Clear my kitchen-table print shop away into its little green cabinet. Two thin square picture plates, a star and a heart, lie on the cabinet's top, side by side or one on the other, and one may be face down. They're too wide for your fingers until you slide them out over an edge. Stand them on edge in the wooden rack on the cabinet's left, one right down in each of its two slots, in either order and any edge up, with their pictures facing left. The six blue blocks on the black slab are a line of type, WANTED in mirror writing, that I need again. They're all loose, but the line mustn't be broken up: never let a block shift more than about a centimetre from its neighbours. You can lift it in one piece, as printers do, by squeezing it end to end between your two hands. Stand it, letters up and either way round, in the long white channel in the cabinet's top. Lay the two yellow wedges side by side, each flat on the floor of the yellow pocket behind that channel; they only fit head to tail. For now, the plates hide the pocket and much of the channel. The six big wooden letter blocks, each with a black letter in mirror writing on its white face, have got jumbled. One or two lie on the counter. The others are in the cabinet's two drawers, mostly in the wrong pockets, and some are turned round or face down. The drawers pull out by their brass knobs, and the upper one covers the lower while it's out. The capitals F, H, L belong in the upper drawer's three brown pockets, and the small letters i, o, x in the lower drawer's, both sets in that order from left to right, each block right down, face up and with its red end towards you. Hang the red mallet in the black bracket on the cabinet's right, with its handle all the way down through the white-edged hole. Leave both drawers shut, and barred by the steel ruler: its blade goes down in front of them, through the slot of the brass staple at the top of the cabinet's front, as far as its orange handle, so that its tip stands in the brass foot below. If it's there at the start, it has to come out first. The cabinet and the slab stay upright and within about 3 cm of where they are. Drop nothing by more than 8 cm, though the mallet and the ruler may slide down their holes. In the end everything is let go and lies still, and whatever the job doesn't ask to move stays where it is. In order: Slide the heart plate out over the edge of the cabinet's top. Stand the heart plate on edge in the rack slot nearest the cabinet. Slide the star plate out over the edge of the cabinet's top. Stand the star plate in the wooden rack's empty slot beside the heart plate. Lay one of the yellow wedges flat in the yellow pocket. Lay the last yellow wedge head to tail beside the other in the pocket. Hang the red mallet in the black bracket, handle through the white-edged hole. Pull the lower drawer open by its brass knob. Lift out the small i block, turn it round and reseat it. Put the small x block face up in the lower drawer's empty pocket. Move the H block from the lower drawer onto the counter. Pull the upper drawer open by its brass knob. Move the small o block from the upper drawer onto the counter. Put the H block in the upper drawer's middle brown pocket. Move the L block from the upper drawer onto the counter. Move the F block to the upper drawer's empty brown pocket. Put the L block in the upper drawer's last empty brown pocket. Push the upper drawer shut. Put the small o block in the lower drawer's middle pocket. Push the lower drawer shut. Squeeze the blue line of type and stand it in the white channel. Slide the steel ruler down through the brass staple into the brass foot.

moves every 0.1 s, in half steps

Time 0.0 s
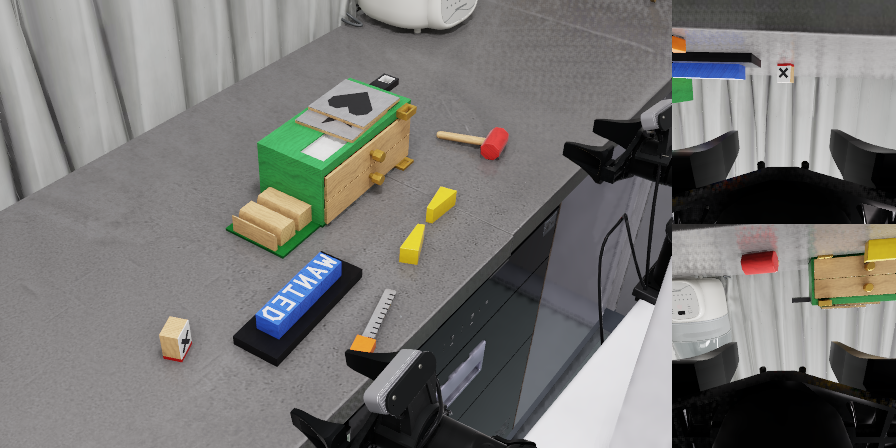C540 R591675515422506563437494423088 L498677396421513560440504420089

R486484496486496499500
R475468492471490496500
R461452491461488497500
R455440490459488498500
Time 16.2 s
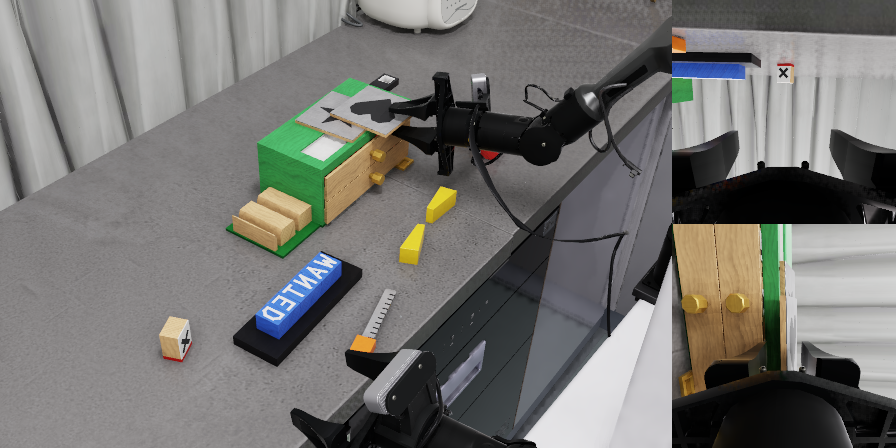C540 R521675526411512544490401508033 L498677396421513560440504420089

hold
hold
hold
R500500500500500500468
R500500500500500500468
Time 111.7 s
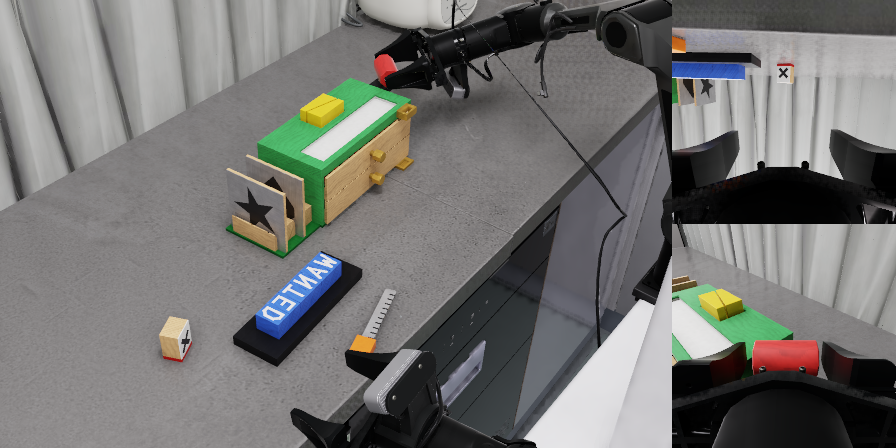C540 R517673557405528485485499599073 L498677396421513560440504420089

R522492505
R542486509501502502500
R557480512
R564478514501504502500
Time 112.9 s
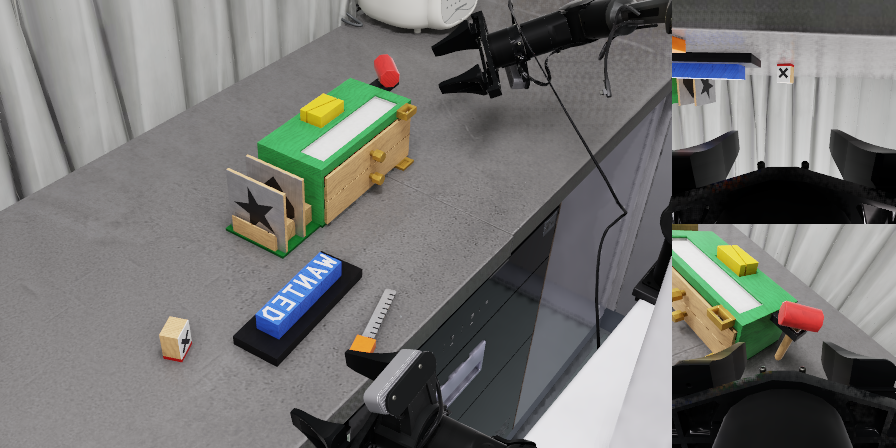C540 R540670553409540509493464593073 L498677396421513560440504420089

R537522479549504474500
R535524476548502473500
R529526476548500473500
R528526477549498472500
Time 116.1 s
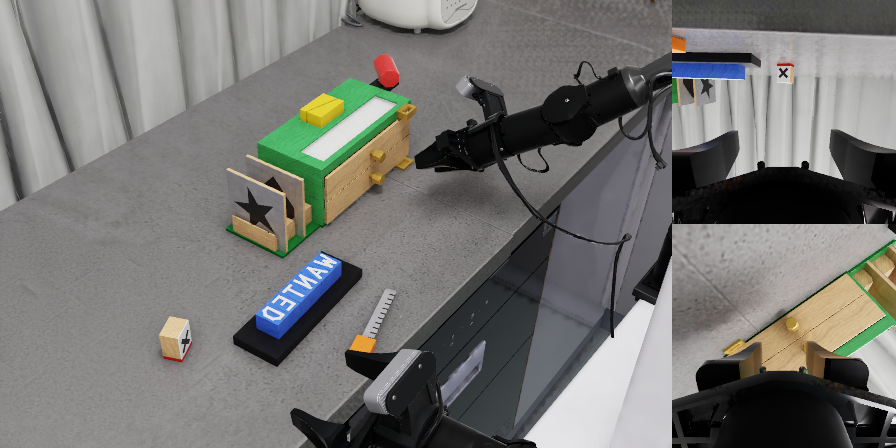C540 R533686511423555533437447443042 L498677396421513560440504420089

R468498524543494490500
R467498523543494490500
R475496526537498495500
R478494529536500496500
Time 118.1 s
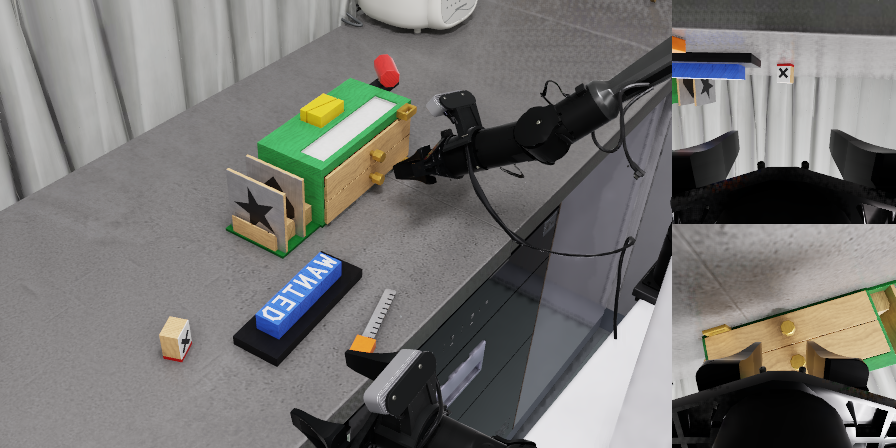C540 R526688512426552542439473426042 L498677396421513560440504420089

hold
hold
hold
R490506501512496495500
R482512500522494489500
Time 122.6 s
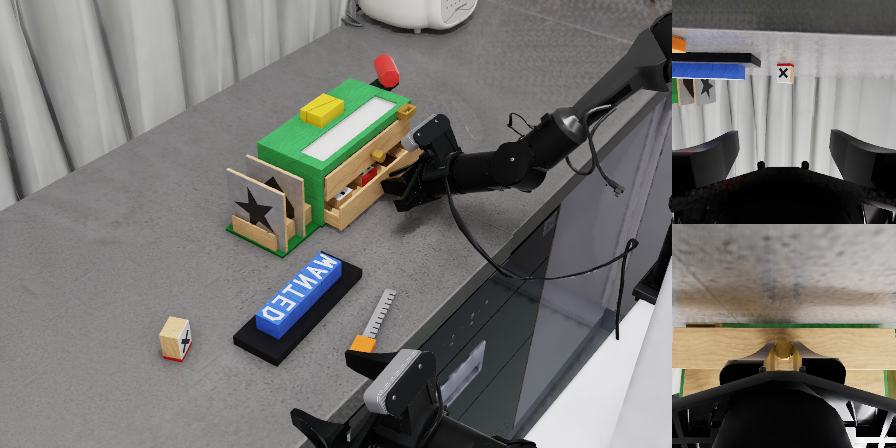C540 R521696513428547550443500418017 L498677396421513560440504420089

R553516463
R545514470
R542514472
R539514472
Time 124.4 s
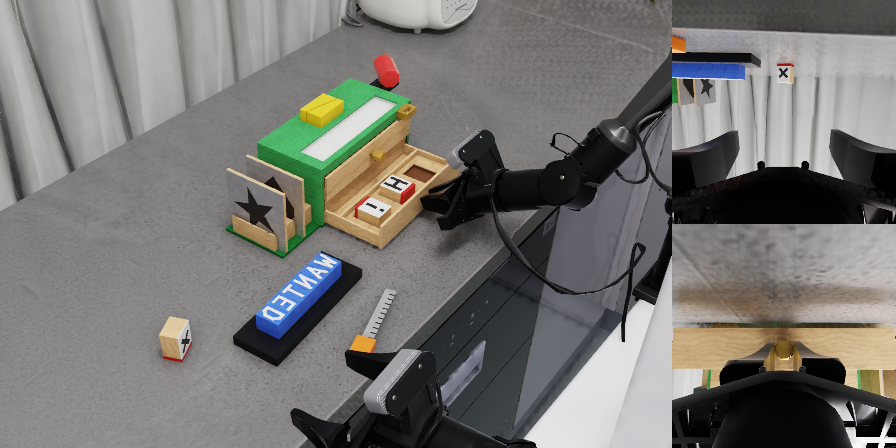C540 R534696503428547550443500418017 L498677396421513560440504420089

R505510496
R503510497
R503508497
R502508499
R502508499
R502508499
R502508499
R502508499
R502506499
R502506499
R502506499
R502506499
R502506499
R502506499
R502506499
R502504499
R502504499
R502504499
R502504499
R502504499
R502504499
R502504499
R502504499499500498520
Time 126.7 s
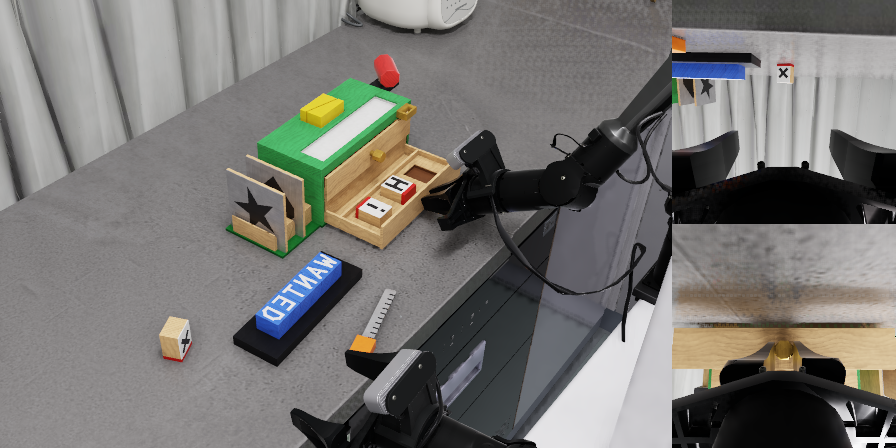C540 R535696503428548550443500418019 L498677396421513560440504420089

R502504499499500498520
R500502500499500498515
R495476512507500505500
R493468516509502508500
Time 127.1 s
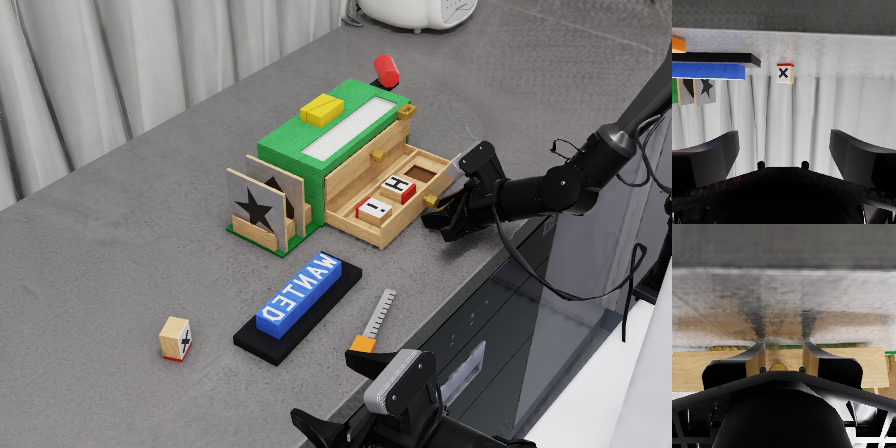C540 R536701501429553547443498418035 L498677396421513560440504420089

R492470515509502508500
R492474512508502506500
R500470500505500503500
R509466489
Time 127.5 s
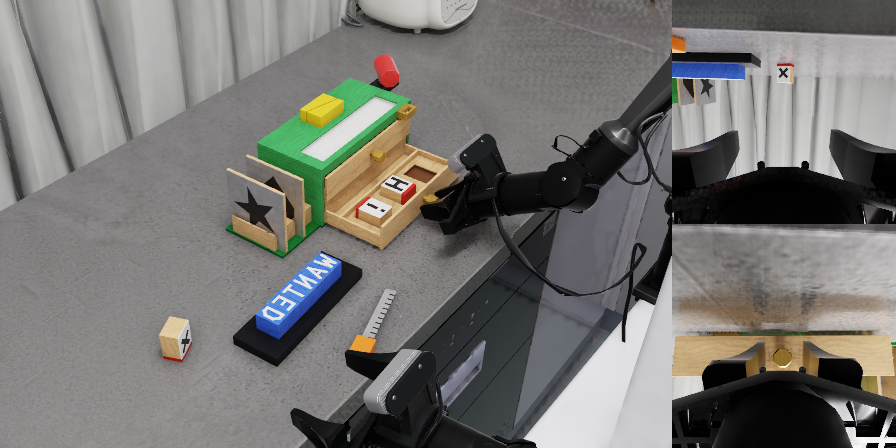C540 R536697502429550549443500418035 L498677396421513560440504420089

R519464482
R522468476499498498500
R510462478486492509500
R497454484476488518500
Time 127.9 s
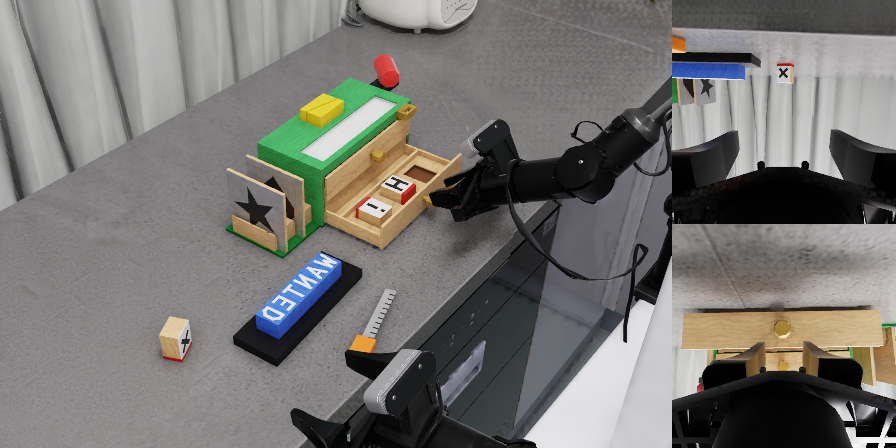C540 R538689500426547548444495417035 L498677396421513560440504420089

R487448485465484524500
R484448484462480524500
R482442481461478522500
R478436480463476521500
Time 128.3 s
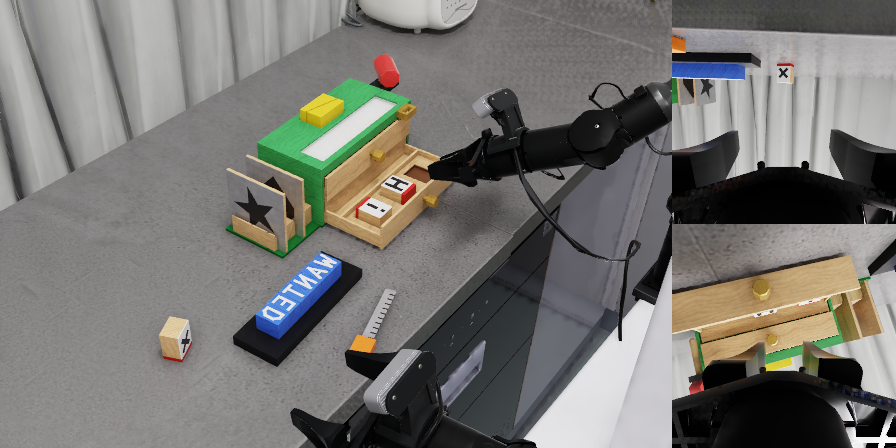C540 R535678500416543533453471417035 L498677396421513560440504420089

R473428481466476515500
R472424482468476511500
R469424482474476506505
R468424480476478502505
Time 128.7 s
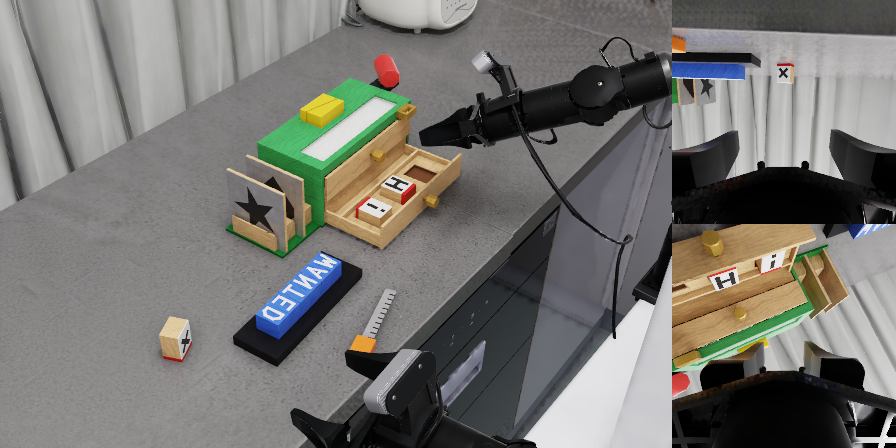C540 R530664499409539518465456417039 L498677396421513560440504420089

R458432478479478494515
R451440476478478487513
R448488478480482470507
R448528481482484460500
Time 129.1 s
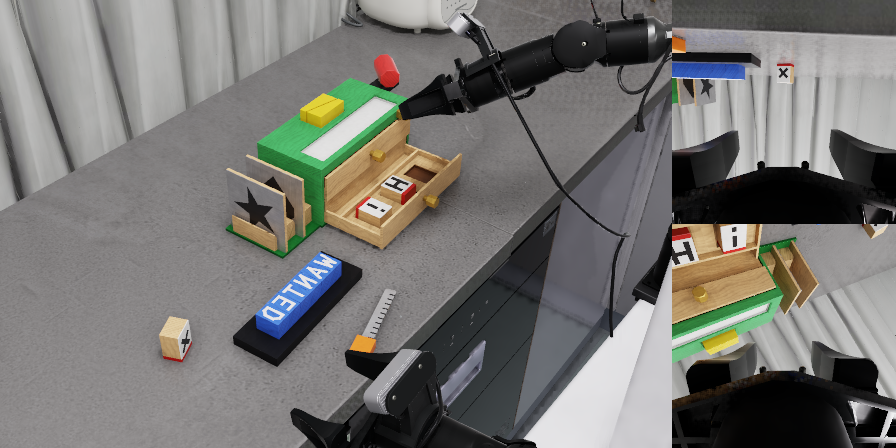C540 R522655496411546504472453416053 L498677396421513560440504420089

R457556484483490452500
R467566486486492452500
R478566487487496451500
R483566483490498451500
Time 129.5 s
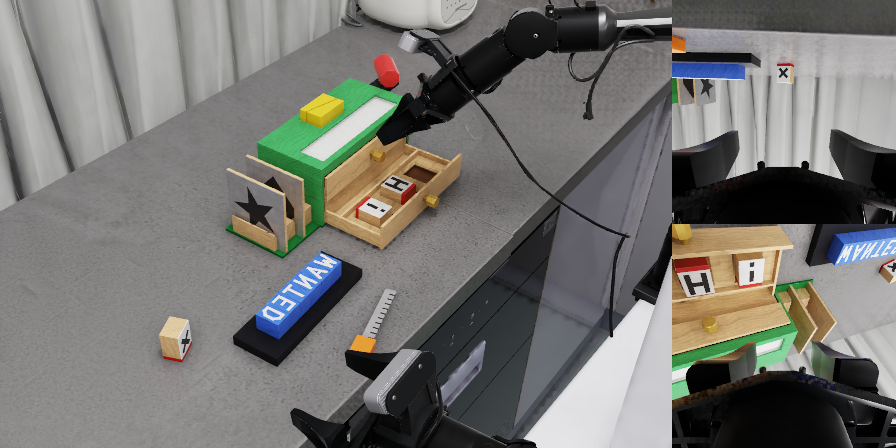C540 R517666497428569499463460416053 L498677396421513560440504420089

R490554479494500458500
R496544480494502465500
R499536480495504473500
R500532482497504474500
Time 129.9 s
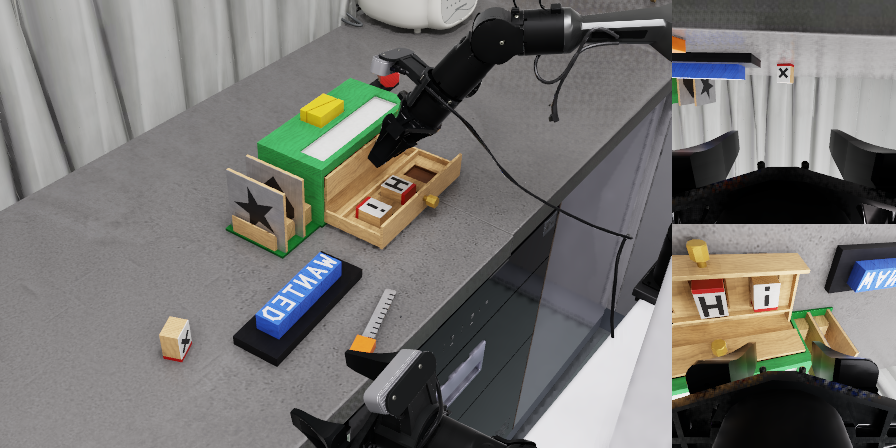C540 R516673496441581501456469416053 L498677396421513560440504420089

R500532482497504474500
R501532483498504473500
R504532483501506473500
R506532482501506473500
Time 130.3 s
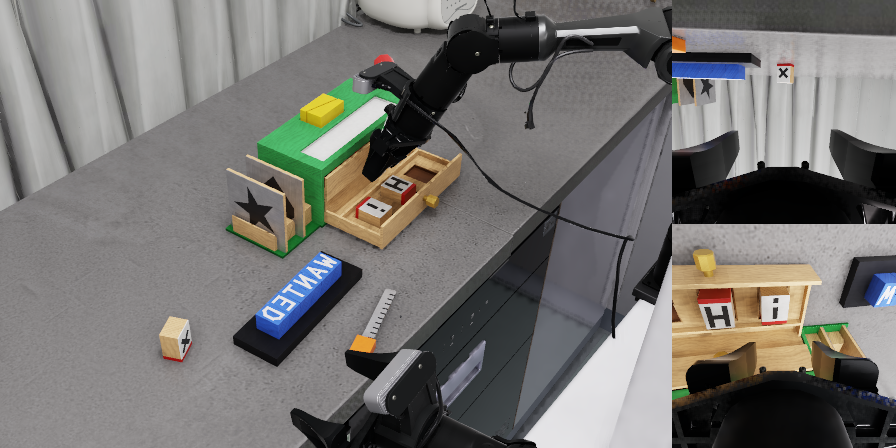C540 R515680497454589506450480416053 L498677396421513560440504420089

R509520482499506480500
R510518484499506483500
R510516484499506483500
R511516485499506483500
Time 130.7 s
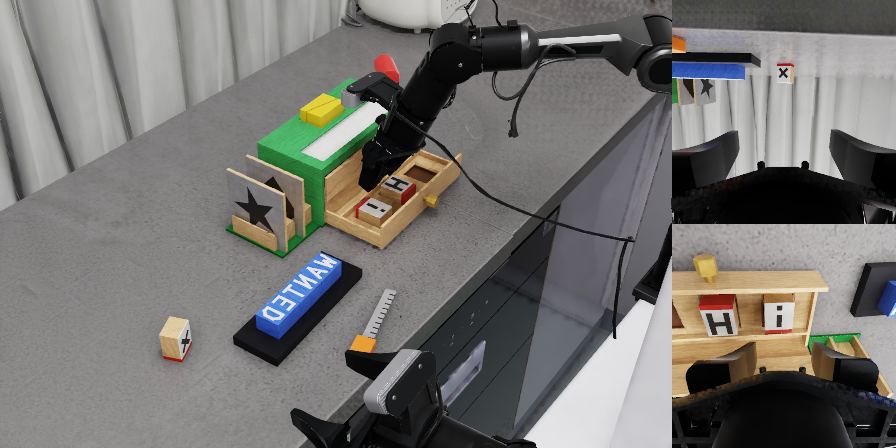C540 R514683497462592510447487416053 L498677396421513560440504420089

R514510483498504486500
R516508484500504487500
R516508484500504487500
R514512486500506484500
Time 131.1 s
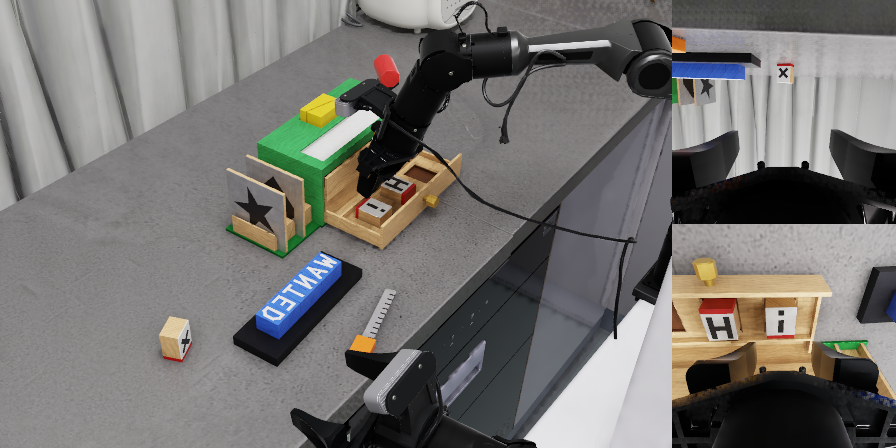C540 R514686497466593513445491417053 L498677396421513560440504420089

R515512487501506483500
R517506486498506486500
R520500486497504490500
R520496486496502493500
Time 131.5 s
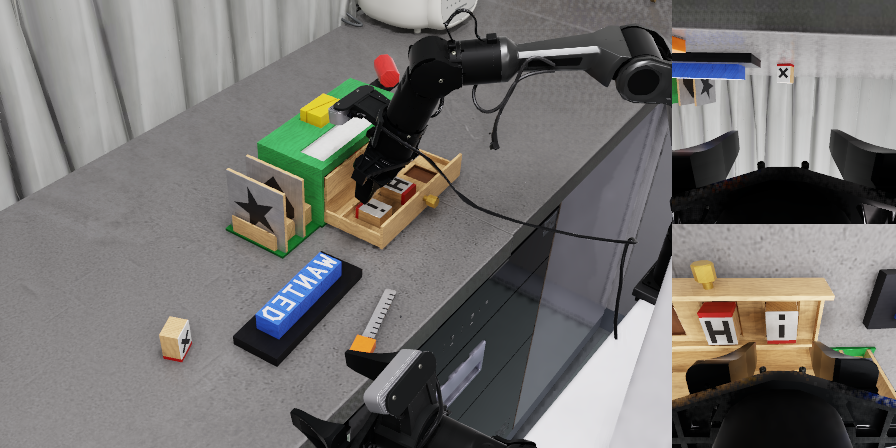C540 R513688497470594515444495417053 L498677396421513560440504420089

R520494486495502494500
R520494486495502494500
R520494486496502495500
R515494487
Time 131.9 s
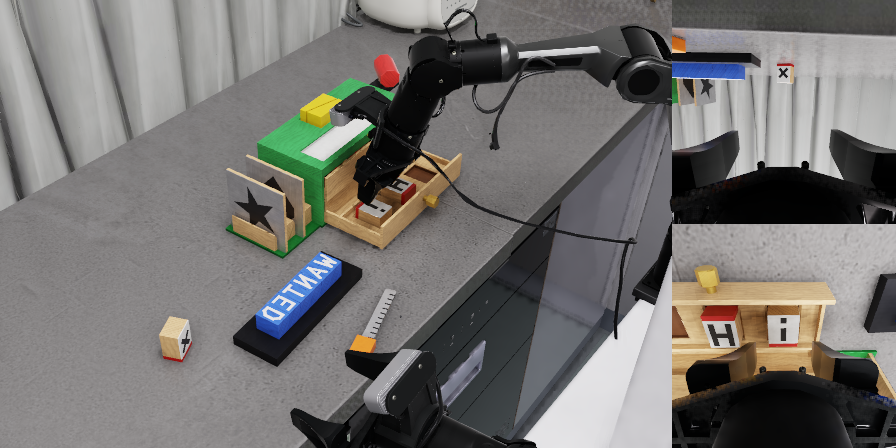C540 R514688496472595515444496418053 L498677396421513560440504420089

R511492488
R509496492
R506500495
R504502499
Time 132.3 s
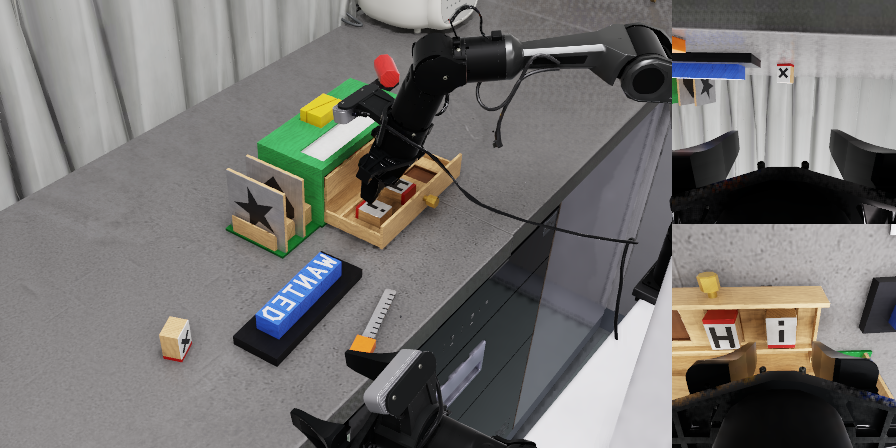C540 R516687495472595514443495418053 L498677396421513560440504420089

hold
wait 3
R497518503500500497500
R493532504
R491540505500500494500
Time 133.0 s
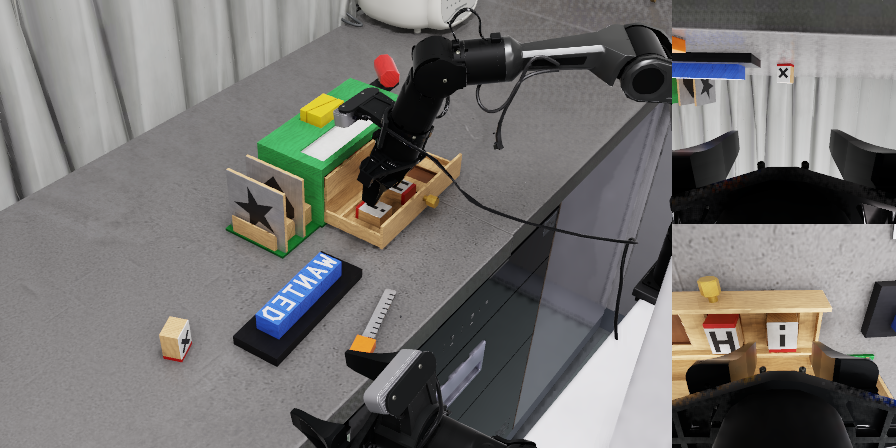C540 R516688495473595514443496418053 L498677396421513560440504420089

R491538505
R491534505
R491530505
R491528505502502499500
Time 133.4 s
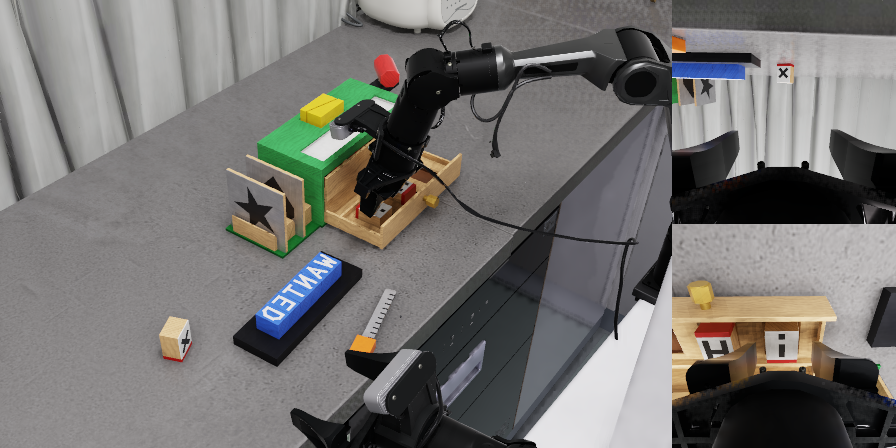C540 R515693495475596513443496418053 L498677396421513560440504420089

R492528506
R492526506502500496500
R494526508
R494522508
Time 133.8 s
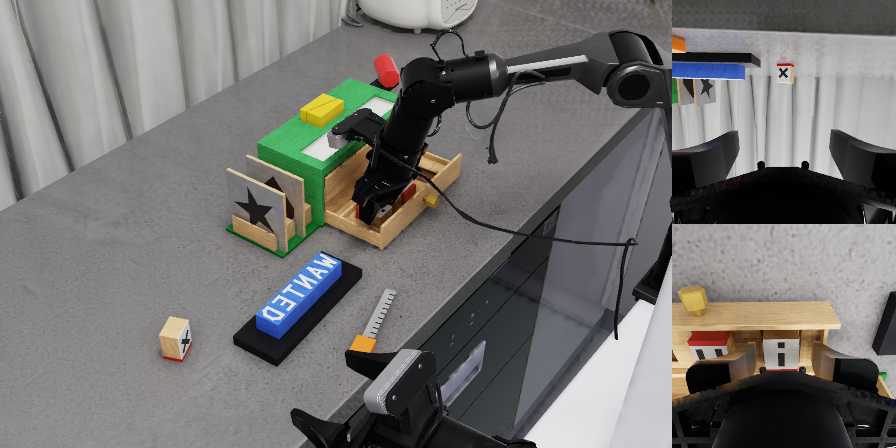C540 R515696495477596513442497418053 L498677396421513560440504420089

R494514508
R495510507
R495508507
R496510508
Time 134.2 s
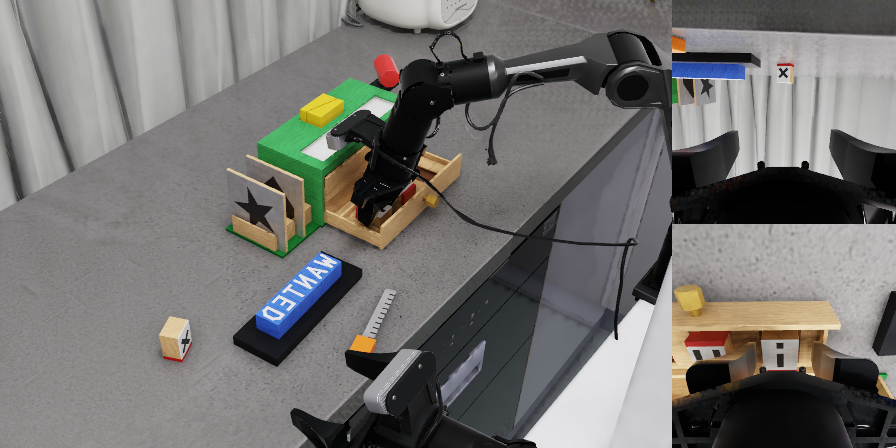C540 R515697495477596513442497418053 L498677396421513560440504420089

R498510507
R497506505
R500502506
R498502504
